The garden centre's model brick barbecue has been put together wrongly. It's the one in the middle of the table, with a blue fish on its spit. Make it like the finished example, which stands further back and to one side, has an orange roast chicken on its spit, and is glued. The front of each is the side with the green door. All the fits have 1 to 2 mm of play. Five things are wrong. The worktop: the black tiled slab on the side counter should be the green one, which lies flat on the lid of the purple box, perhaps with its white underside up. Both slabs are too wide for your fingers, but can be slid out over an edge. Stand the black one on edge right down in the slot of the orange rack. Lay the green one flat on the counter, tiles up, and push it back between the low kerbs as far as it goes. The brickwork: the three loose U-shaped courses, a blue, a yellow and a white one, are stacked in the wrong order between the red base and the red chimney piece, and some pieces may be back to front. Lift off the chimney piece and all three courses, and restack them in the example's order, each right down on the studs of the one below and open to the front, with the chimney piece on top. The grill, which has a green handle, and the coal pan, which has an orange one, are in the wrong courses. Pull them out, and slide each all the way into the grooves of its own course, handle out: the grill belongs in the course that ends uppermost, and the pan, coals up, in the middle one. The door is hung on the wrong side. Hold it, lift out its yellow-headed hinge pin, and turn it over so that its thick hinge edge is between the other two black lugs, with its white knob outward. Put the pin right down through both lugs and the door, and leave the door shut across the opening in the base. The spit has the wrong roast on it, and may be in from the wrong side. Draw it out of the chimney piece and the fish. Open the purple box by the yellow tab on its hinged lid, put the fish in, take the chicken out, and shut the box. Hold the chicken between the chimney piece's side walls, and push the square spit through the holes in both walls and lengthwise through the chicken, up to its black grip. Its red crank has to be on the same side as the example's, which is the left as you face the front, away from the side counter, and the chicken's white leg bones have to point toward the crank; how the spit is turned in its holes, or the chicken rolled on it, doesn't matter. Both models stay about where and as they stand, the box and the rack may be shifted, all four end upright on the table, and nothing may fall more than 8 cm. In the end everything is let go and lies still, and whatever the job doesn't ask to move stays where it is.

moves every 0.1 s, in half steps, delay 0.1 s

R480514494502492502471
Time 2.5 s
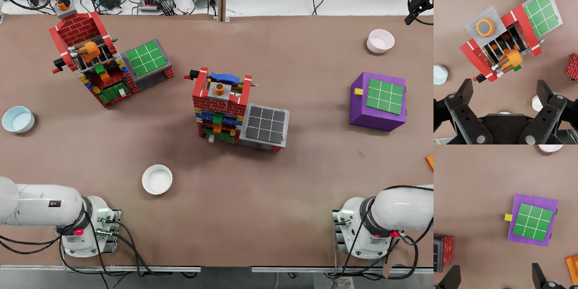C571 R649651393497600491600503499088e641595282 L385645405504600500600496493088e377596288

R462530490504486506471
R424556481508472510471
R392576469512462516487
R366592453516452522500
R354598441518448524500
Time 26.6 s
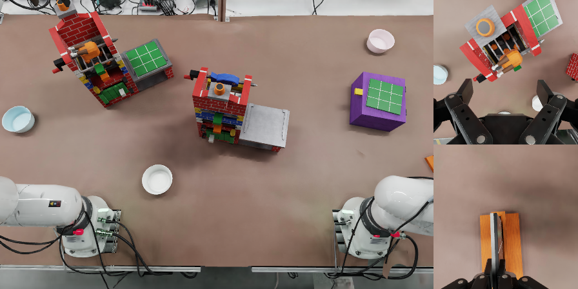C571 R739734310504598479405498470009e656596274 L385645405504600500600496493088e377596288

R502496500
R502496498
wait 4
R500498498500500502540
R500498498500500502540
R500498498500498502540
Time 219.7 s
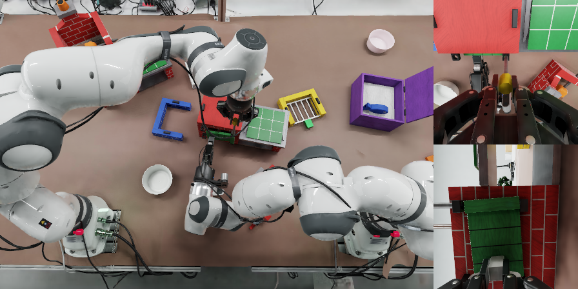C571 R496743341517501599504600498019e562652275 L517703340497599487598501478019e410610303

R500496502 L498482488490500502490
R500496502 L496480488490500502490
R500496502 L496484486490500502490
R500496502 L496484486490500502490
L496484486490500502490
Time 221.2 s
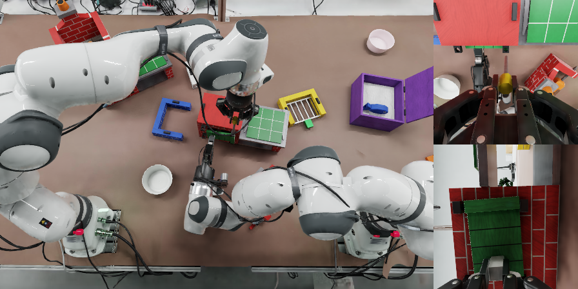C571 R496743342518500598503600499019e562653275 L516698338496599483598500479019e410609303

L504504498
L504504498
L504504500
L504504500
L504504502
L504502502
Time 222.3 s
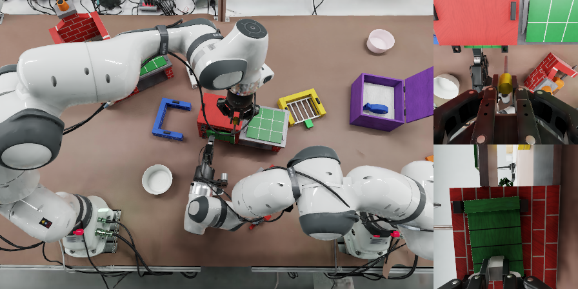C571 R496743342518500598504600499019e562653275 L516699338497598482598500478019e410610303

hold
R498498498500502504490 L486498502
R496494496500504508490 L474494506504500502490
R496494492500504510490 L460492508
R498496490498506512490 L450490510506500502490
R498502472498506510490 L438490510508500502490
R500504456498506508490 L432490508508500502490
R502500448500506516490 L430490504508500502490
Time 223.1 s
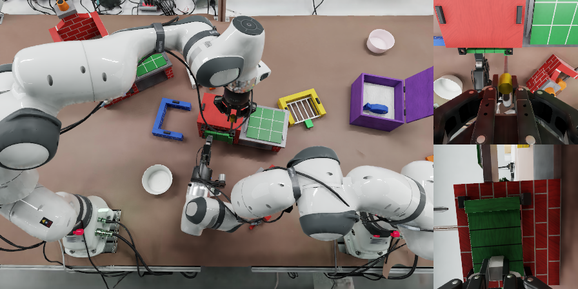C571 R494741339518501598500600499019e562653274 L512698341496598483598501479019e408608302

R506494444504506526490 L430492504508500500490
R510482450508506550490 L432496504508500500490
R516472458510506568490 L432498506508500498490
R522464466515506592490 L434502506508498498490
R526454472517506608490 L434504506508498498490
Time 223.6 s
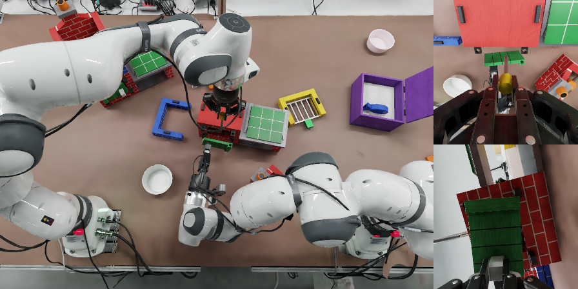C571 R492738332518500598476597505019e562653271 L505697342495599484598502478019e404605299

R530454476519504618490 L434506508508498498490
R534458478519502622490 L434506508508500498490
R540470482521502622490 L434506508508500498490
R546478486521502624490 L434506508508498498490
R548486490521502624490 L438506508508498498490
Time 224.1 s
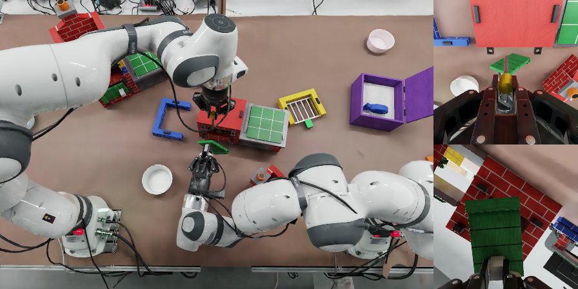C571 R493732328518499598416552516019e563649269 L497698343495599485597502478019e400602295

R548488492523502624490 L442506508508498498490
R546488492523502624490 L450506508508498498490
R544488492523502624490 L458504506506498498490
R544488494523502624490 L466502506506498498490
R544490496523502624490 L472500504506498498490
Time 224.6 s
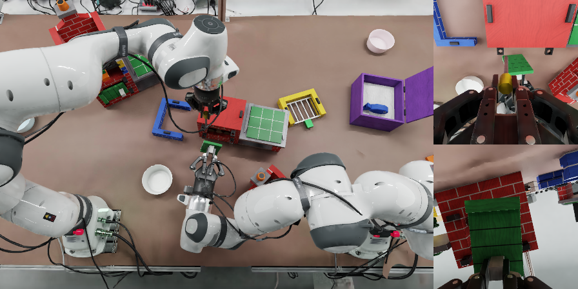C571 R497732327518499598405473517019e563647269 L491699344494599485598503478019e397600292

R546498502523502624490 L476498504506498498490
R546506506521500624490 L476498504506498498490
R546518512519500614490 L478498504506498496490
R544526516517498606490 L478498502506498498490
R540530518513498590490 L480498500
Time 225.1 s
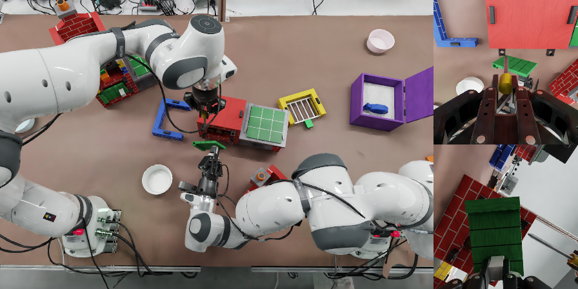C571 R501734328518497598451413506019e564646268 L490699345495599486598502479019e397600291

R536532518509498576490 L488498498
R532528518506500560490 L496500498
R528526518504500550490
R526522520502500538490 L506504500
R526522522500500530490 L506504502
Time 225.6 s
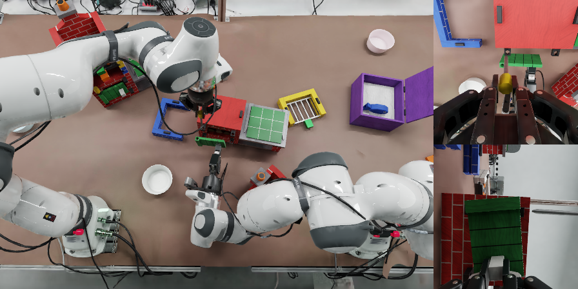C571 R504739331518497598491400498019e564646269 L487699345495599489598502479019e395598287

R524518522498500520490 L506502502
R522514520498500512490 L506502502
R520512516498500508490 L506502502
R518510512496500508490 L506502502
R516510508496500508490 L506502502
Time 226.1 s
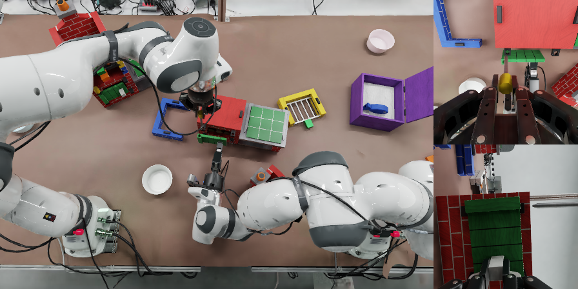C571 R505740334518497598499400497019e564646269 L487699345495599489598502479019e395598287

R516510508496500506490 L506502502
R516510508496500506490 L506502502
R516510508496500506490 L506500502
R516506506498500506490 L506500502
R514500502 L506498502
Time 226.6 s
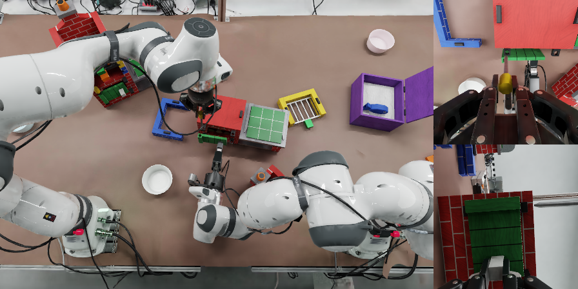C571 R506741335518498598500400497019e564646270 L488699345495599488598502479019e395599287

R510496498
R506492496
R502490494
R500490494
R500494496
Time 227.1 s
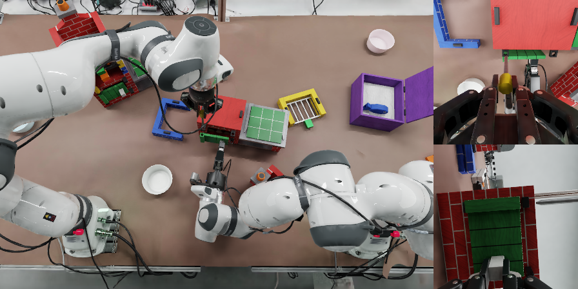C571 R507741335518499598502400498019e564645270 L488699345496599488598502479019e396599288

L498500498
L498500498
R500504502
R498504502
R498504502
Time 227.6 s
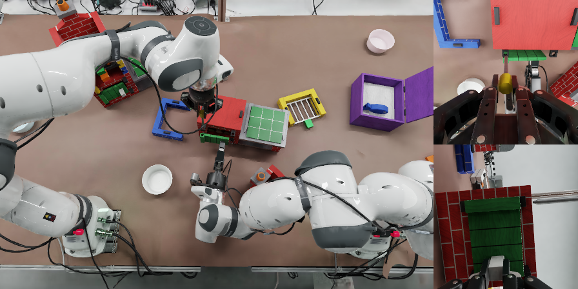C571 R507741335518499598502400498019e564644269 L488699345496599488598502479019e396599288

R498504500
R498504500
R498504500
R498502500
R498502500
R498502500
R498502502 L498502500
R500502506498502498490 L498506502
R500502510 L498510502
R502502512 L498512502
R502502518 L498512502
R504502522 L498510502
R504502520 L498508502
R504502522 L498508502
R502500522 L500506504
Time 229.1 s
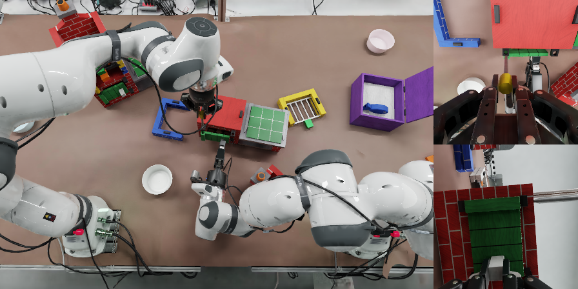C571 R508741337519499598502400498019e565644270 L488700345495599487598502479019e396599289

R502500518 L500506504
R500500518 L500506504
R500498518 L500504504
R500498514 L498502504
R498498512
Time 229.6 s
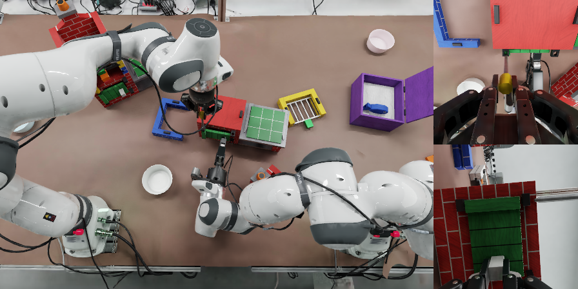C571 R509741339520499598502400499019e565644271 L488701345495599487598502479019e396599289

R498498508
R498498508
R498496506
R498496506
R496496506
R496496506
R496496504
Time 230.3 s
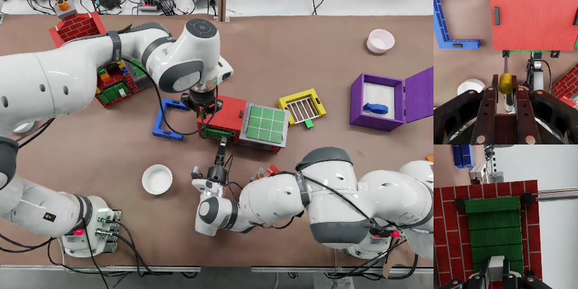C571 R509741340520499598502400499019e565644271 L488701345495599488598502479019e396599289

R498496502
R498496498
R498496496
R500496496
R500496496
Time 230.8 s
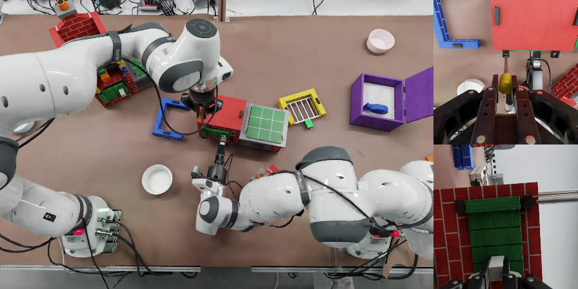C571 R508741341519499598501400499019e565644272 L488701345495599488598502479019e396599289

hold
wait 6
L500502500
L498504500
L500508498500500498490
L500512498
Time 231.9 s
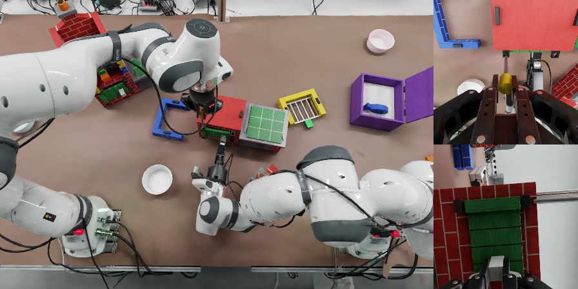C571 R509741340519499598501400499019e565644272 L488701345495599488598502479019e396599289

L498516498
L498518498
L500518498
L500518498
L502520498
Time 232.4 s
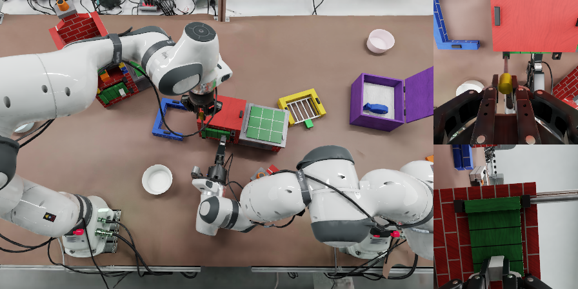C571 R509741340519499598501400499019e565644272 L488703345496599488598502479019e396599289

L502522498
L502524500
L502528498
L502536498
L504544498
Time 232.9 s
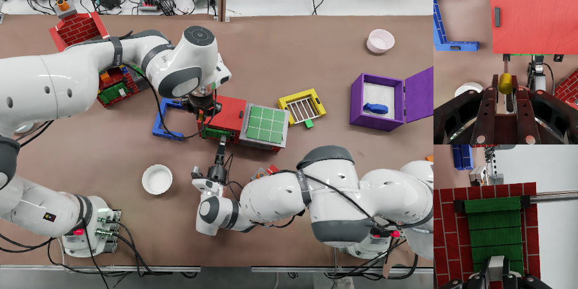C571 R509741340519499598501400499019e565644272 L488706345496599489598501479019e396599289

L504552498
L504556498
L504560498
L506560500
L506560500
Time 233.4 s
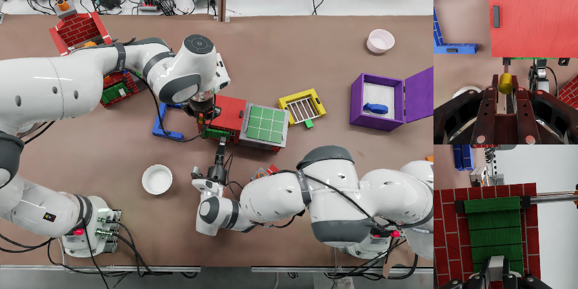C571 R508741340518500598501400499019e565644272 L487712345497599490598501479019e397600291

L506558500
L506552500
L506548500
L506540500
L506536500
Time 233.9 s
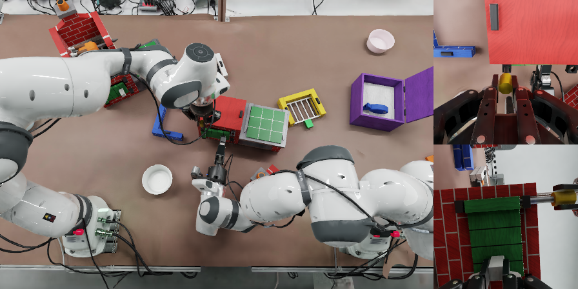C571 R508741340518500598501400499019e565644272 L487720345496599489598501479019e398601294

L506532500
L506532500
L506532500
L506532500
L506532500
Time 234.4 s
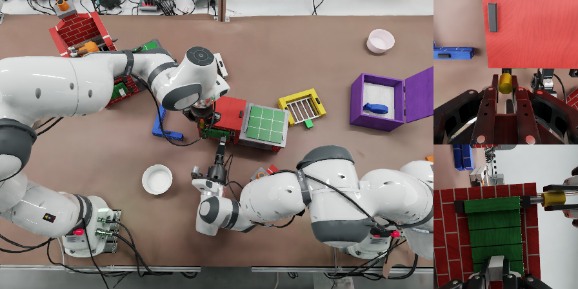C571 R508741340518499598501400499019e565644272 L487723345496599489598501479019e399602295

L506532500
L506526500
L506522498
L506518500
L506518500
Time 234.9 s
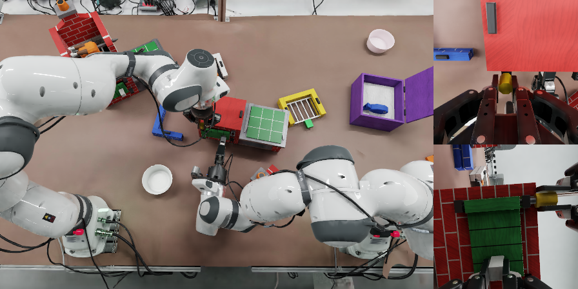C571 R508741340518499598501400499019e565644272 L488725345496599489598501479019e399602297

L506516500
L506516500
L506516500
L504512500
L504506500
L504500500
L504500500
